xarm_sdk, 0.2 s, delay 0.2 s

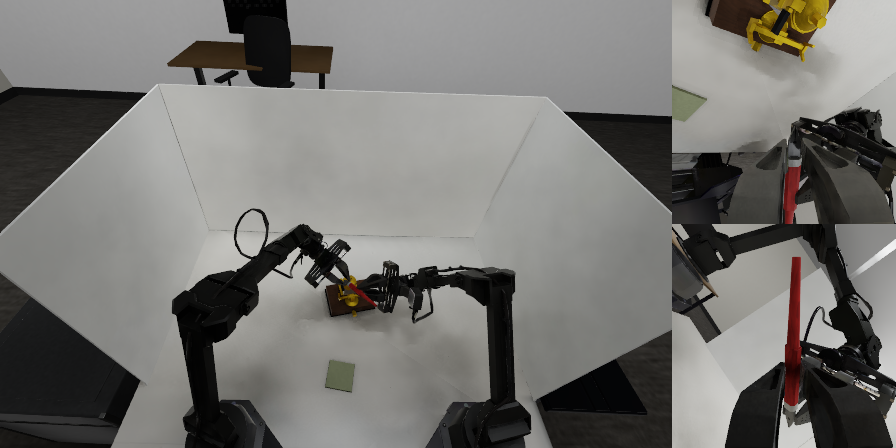R 323 -25 233, -33 89 30, 55 -8 83, 13. L 365 15 218, -14 -59 -79, 64 -66 38, 10. Camera -114 69 943, 70 -3 -72, -1 -100 3
right.set_servo_cartesian([322.7, -25.4, 233.1, 69.8, -28.0, -150.2])
right.set_gripper_position(159)
left.set_servo_cartesian([364.6, 15.3, 217.9, 154.2, 28.0, 31.1])
left.set_gripper_position(126)

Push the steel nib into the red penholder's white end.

right.set_servo_cartesian([323.9, -25.2, 233.1, 70.0, -27.9, -150.3])
right.set_gripper_position(5)
left.set_servo_cartesian([361.9, 14.9, 219.6, 154.5, 27.7, 31.3])
left.set_gripper_position(313)
